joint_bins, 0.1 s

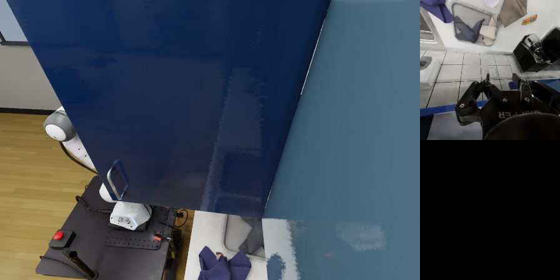R joints -7 -36 8 -123 20 123 -18, 489 69 589, 59 22 -78, -20 97 11, 65. Camera 454 -594 1111, -6 75 -65, 100 8 0

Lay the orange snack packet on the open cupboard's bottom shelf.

136 130 127 121 133 129 111 188
